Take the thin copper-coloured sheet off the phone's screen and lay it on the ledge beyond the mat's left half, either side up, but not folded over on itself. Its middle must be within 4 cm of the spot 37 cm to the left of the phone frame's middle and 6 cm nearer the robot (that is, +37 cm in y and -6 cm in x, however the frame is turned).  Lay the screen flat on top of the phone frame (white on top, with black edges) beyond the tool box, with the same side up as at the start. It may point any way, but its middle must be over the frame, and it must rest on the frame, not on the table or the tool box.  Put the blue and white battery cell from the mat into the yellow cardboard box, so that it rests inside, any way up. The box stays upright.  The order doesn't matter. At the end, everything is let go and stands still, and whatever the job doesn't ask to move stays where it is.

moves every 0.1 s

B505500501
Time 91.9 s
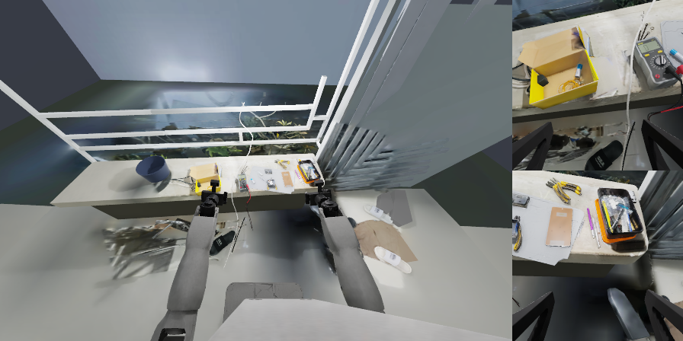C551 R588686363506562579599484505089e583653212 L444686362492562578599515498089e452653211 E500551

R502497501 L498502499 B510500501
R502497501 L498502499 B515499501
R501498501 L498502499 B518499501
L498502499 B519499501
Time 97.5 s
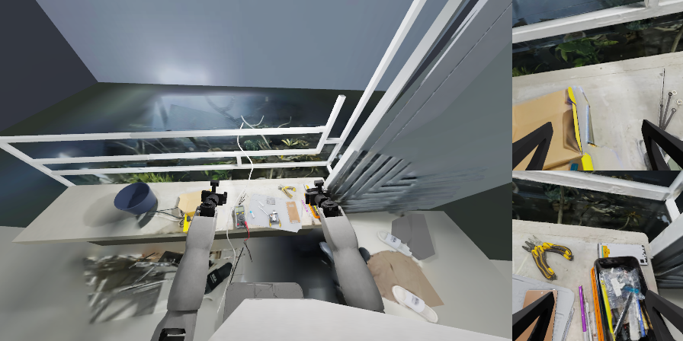C551 R588686360507562579599484504089e583653209 L444687360492562578599515498089e451653208 E500551

B520499501
B520499501
B520499501
B520499500
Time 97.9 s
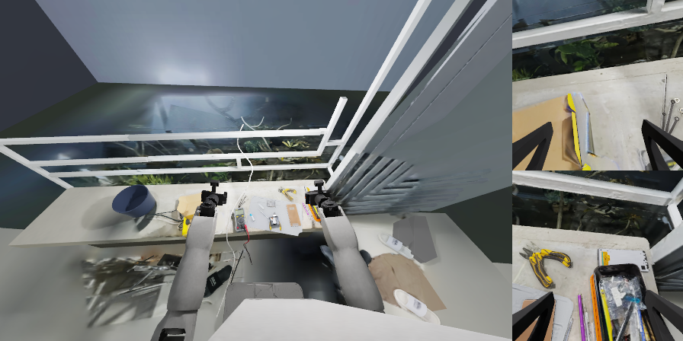C551 R590684358507562579599484504089e585651206 L446685357492562578599515498089e453651206 E500551

B520498501
B519498501
B519498501
B519498501
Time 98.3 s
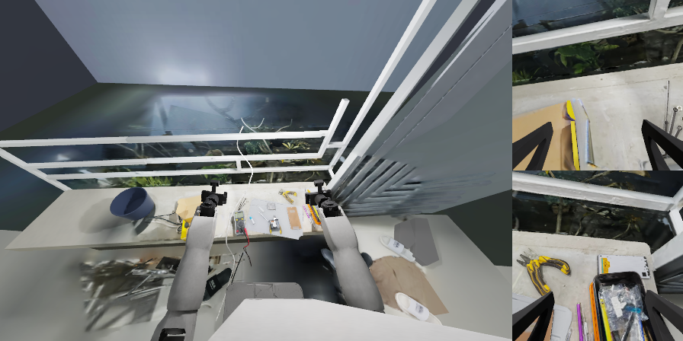C550 R586683361507562579599484504089e580651210 L442684362493562578599515497089e449651210 E500551

B520499500
B520499500
B520499501
B520499501
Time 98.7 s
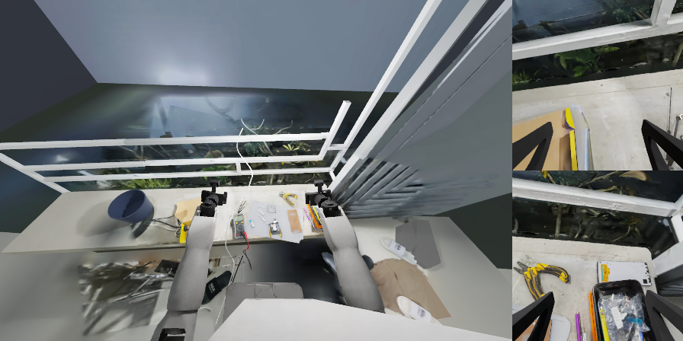C551 R587688357507562578599484504089e581655206 L443689357493562578599515497089e449655206 E500551

B520499501
B520498501
B520498500
B519498500
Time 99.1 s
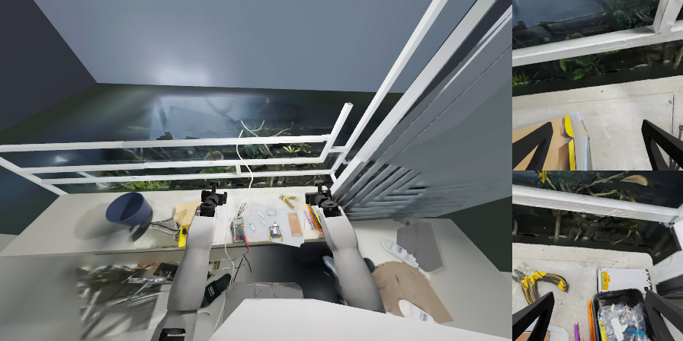C551 R589687358507562579599484504089e584654207 L445688358492562578599515498089e453654206 E500551

B519499501
B519499501
B520499501
B520499501
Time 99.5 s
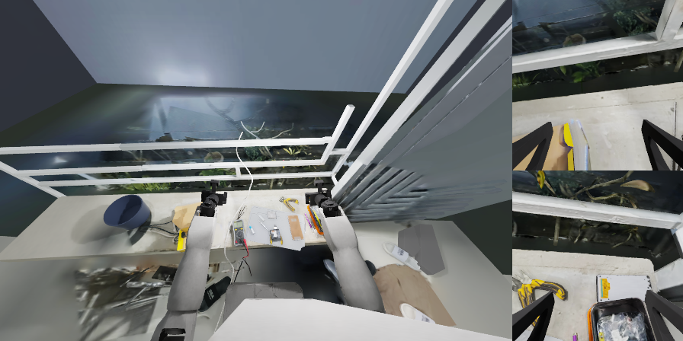C551 R587684360507562579599484504089e581651209 L443685360493562578599515497089e450651209 E500551

B520499501
B520498500
B520498500
B520498501
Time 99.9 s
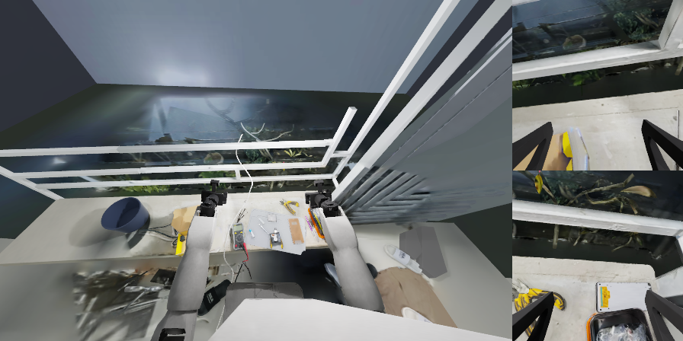C551 R588686364507562579599484504089e582653212 L444686364493562578599515497089e451653212 E500551

B520498501
B519499501
B519499501
B519499500
